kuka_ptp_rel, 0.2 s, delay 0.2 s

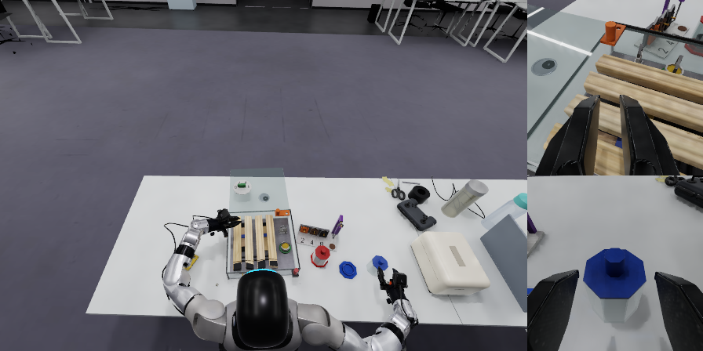R joints 38 -63 -25 34 69 -6 42, 184 -487 111, 93 -15 -34, -16 -99 -1, 50. L joints -55 55 -45 24 -55 15 -53, 383 87 162, 37 -85 -38, -91 -41 1, 13. Camera -108 13 1027, 65 -3 -76, -3 -100 2

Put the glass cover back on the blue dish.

R: PTP_REL {A1 -5.23, A2 -0.06, A3 2.73, A4 3.96, A5 -1.84, A6 -0.16, A7 0.72}
R: GRIP(50.1)
L: GRIP(11.7)
